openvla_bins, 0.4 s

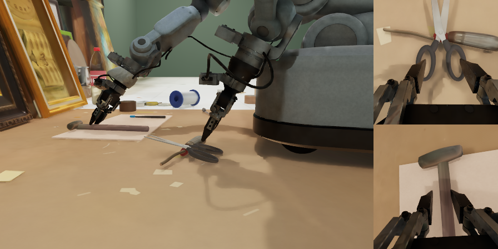R -309 -6 1005, -54 83 -8, 16 20 97, 29. L 47 24 717, -44 85 27, 25 -17 95, 54. Camera 215, 0 -98 -19

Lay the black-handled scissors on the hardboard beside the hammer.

140 102 132 131 116 124 75 128 153 131 128 128 128 128
